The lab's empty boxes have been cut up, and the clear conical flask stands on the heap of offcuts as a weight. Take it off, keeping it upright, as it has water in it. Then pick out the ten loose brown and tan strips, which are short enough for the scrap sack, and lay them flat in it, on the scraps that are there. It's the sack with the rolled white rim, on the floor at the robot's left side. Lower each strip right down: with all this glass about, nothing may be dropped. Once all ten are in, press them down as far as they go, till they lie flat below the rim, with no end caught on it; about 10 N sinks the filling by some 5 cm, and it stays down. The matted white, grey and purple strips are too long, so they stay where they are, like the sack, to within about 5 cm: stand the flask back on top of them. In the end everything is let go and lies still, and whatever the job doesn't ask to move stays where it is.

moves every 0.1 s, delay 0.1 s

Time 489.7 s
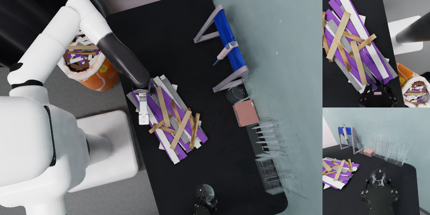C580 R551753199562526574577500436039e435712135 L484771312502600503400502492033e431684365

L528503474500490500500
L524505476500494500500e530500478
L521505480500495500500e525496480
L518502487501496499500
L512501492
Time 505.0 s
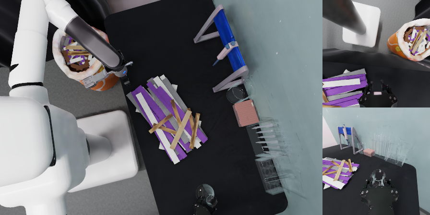C580 R551753199562526574577500436039e435712135 L458772330501600502456499590031e399679374

L528497471500496499500
L527497472500496499500
L526498471500496500500
L527498471500496499500
L527498471499497499500
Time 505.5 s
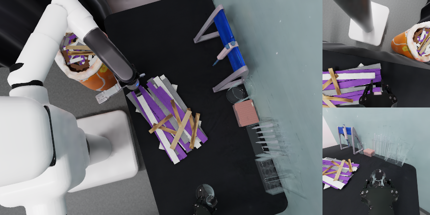C580 R551753199562526574577500436039e435712135 L471771316501600502449499586031e418686370

L526499472500497500500e540496484
L527500473501496500500e541494481
L527500473501496499500
L526502473500496500500
L525503472500496500500e535495476
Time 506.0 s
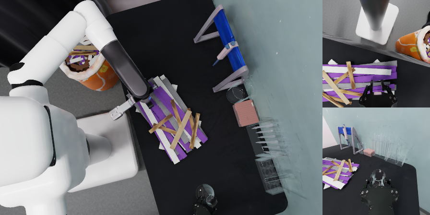C580 R551753199562526574577500436039e435712135 L484771302502600502443499582031e436687361

L526503472501496500500e535491474
L526504475
L523505478
L518505482e521491479
L514504485500499500500e518486482
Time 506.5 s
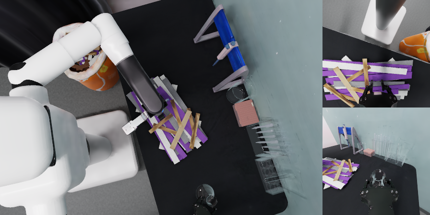C580 R551753199562526574577500436039e435712135 L496773290501600502440499580031e450686350

L513502491
L510503493
L507503494e510488489
L506503494e511483489
L508501498
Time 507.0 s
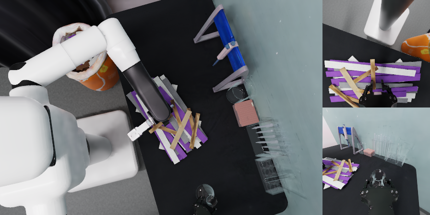C580 R551753199562526574577500436039e435712135 L500775284501600502439499579031e457682343

L507502497
L505503496
L504502496e508486490
L502502498e506485492
L504499503
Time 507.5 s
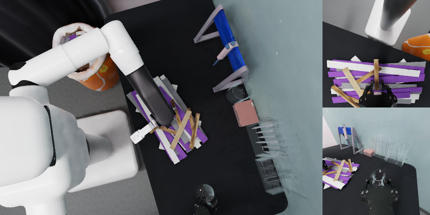C580 R551753199562526574577500436039e435712135 L503776282501600502439499579031e460678339

L502499502
hold
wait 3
L500505500
L500509500
L500511500
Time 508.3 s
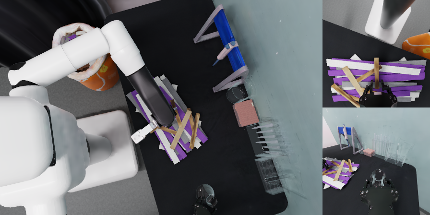C580 R551753199562526574577500436039e435712135 L504777283501600503439499579030e461676338

L500510500e504496494
L499507500e504492494
L500505502
L501506501
L500505500
